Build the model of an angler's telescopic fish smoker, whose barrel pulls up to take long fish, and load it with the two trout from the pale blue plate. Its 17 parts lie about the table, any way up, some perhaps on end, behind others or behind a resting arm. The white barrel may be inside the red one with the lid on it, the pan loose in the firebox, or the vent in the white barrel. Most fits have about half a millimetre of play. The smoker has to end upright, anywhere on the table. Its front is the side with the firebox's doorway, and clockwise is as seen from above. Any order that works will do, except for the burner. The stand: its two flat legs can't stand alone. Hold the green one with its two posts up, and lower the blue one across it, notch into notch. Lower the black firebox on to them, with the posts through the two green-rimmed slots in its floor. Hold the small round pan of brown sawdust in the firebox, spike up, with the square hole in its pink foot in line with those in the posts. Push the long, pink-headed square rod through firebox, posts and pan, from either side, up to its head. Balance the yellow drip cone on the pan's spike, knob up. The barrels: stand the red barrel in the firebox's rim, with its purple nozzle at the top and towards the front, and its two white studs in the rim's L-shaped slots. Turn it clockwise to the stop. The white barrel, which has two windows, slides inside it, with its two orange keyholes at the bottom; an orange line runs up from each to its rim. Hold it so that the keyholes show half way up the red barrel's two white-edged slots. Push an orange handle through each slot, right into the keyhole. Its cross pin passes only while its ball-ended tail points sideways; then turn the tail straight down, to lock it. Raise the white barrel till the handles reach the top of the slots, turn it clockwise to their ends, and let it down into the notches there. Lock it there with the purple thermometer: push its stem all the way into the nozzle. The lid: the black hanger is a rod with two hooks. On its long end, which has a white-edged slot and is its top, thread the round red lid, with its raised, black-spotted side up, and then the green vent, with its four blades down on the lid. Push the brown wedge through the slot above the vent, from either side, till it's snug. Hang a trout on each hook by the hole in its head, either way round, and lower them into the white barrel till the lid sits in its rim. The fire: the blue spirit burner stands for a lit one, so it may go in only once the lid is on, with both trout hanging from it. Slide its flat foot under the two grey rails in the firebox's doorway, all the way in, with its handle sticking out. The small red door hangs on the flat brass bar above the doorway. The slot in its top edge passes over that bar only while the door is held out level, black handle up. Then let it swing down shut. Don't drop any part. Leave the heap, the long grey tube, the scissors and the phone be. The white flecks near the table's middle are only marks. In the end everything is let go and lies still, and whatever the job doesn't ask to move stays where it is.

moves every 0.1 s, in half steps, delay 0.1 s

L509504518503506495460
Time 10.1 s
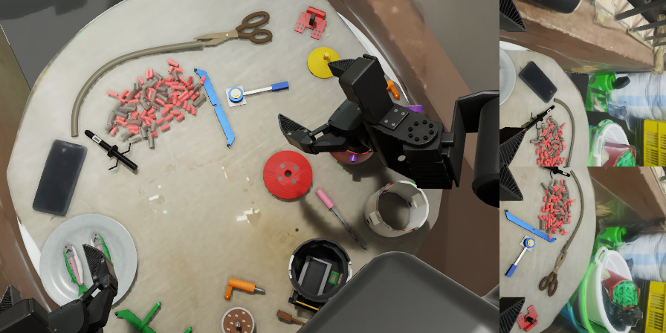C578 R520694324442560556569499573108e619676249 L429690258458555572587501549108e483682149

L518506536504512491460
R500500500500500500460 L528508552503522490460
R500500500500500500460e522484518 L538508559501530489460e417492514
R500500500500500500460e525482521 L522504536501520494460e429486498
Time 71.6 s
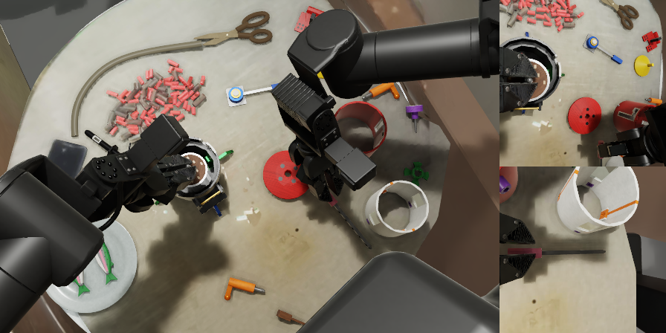C578 R538741287529589464421500438014e590650314 L476716296541586530560499420008e419630205

L496504513
L496504513e505510507
L496504512500502500492e505510507
L499504511
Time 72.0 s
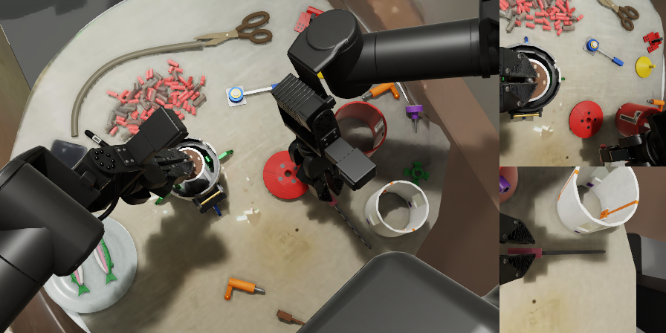C578 R538741287529589464421500438014e590650314 L474717298541587529559499419008e420631207

L501502507
L503502504
hold
hold
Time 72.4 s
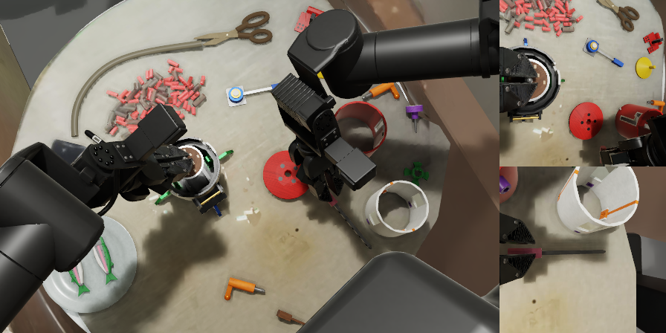C578 R538741287529589464421500438014e590650314 L474717299541586529559499419008e420631208

hold
R496500498e501502498
R483502494501504503490e500508496
R463504488504510506490e501518489
R446504482504512511490e502526483
R435502479503518513490e502534479
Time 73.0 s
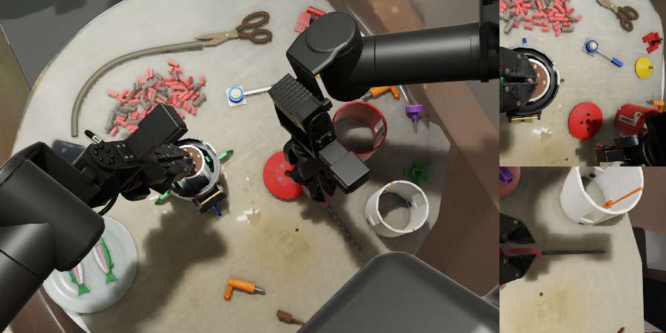C578 R532742286523591465418499443014e591653312 L475717299541586529559499419008e420631208

R427500481503524513490e505540471
R423496484503530513490e508544466
R420492491502536514490e513546462
R425488503502540514490e516548454
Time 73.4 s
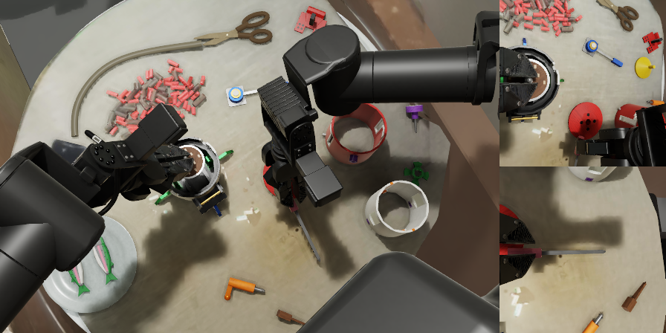C578 R515741285505593464407492465014e593662305 L475717299541586529559499419008e420631208

R434486516503546513490e521548448
R448484528502552510490e527544446
R465484543501556507490e531542442
R486488555500558504490e533538438
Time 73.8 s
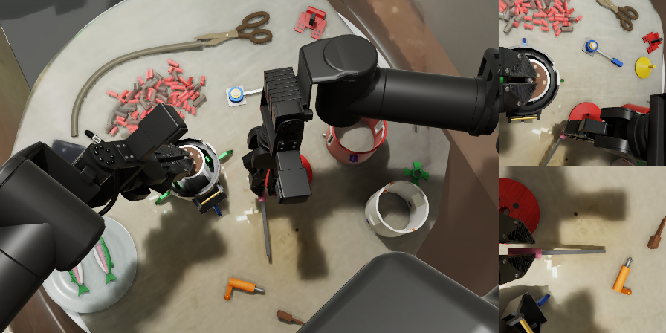C578 R505738292488594468401487497014e597669296 L475717299541586529559499419008e420631208

R506492564498560504490e538532438
R527496567499558502490e539526439
R542500568501556498490e536520442
R551502564500552496490e533516447
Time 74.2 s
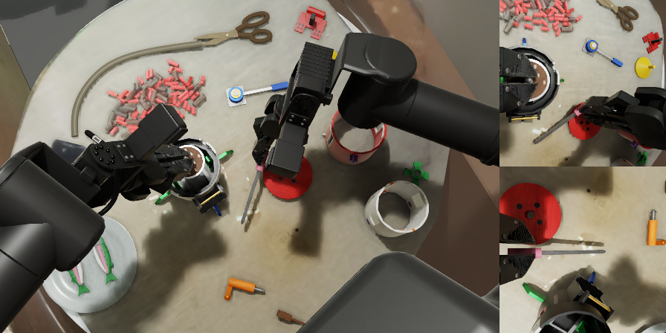C578 R511737308475594478410486542014e605674284 L475717299541586529559499419008e420631208

R555502555499544497490e528512453
R554502545499536497490e524508461
R547502532500528496490e518504469
R527502518499516497490e512502481
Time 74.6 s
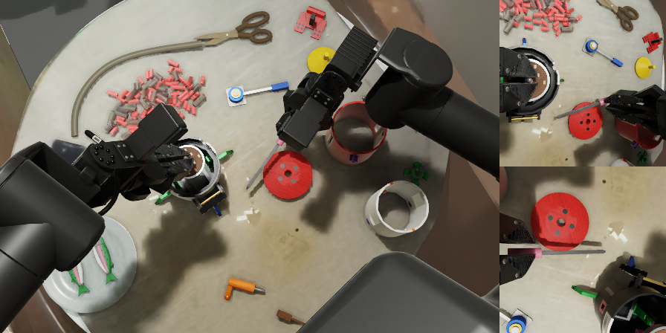C578 R520738317473595483421488560014e609676278 L475717299541586529559499419008e420631208

R511500505500506500490e504502491
hold
hold
hold
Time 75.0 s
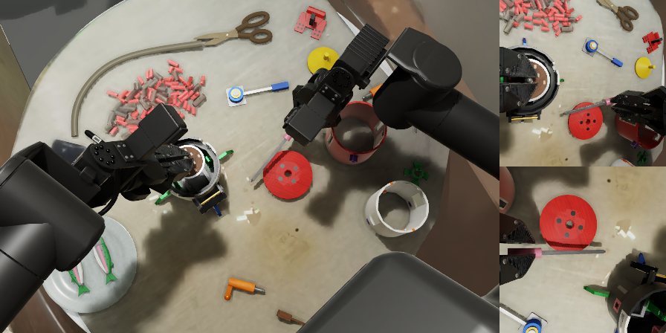C578 R521738317473595484423489562014e609676276 L475717299541586529559499419008e420631208

hold
R487500507492510503490
R476500517484518505490
R470498523480520508490
R473496522483520507490e480498521
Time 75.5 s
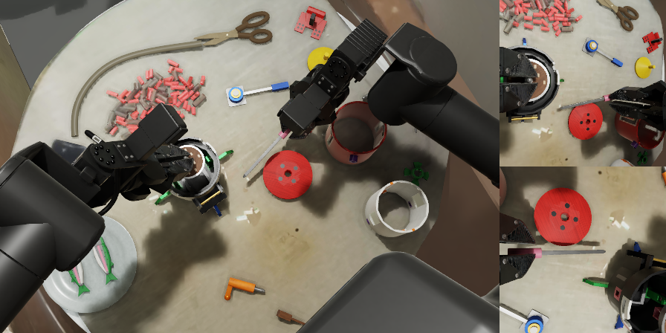C578 R517738320467592477431493572014e606677277 L475717299541586529559499419008e420631208

R479496519487516504490e488494523
R488498514492510503490
R487500512492508503490
R487500509492508503490
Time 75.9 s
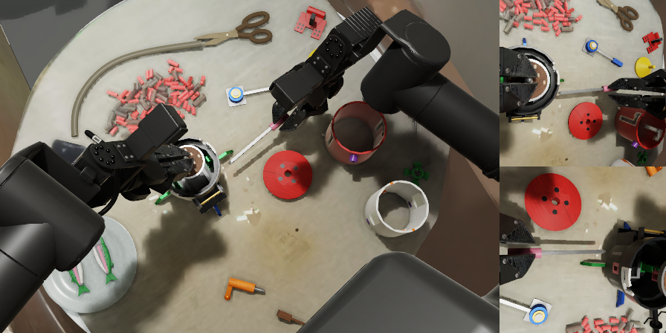C578 R514738323463589474437497578014e603677280 L475717299541586529559499419008e420631208

R488498510492508503490e496494516
R489498508492508503490e501492516
R492500512495508502490
R492500507495506502490
